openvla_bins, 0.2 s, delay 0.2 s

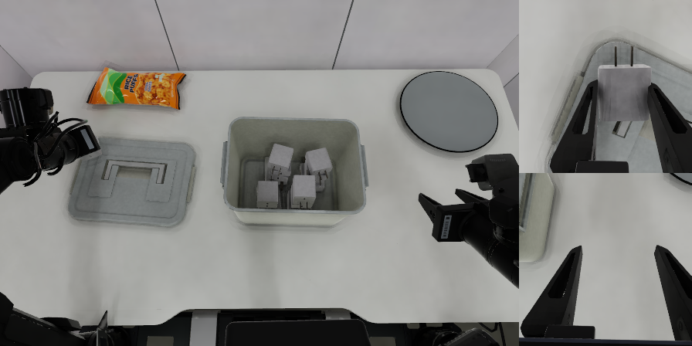R 295 39 522, -7 -39 92, 100 -9 3, 60. L -363 -59 673, -9 -19 98, 93 -36 1, 40. Camera 673, 0 -38 -92

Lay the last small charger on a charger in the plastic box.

128 128 128 128 128 128 161 169 135 105 133 131 141 65
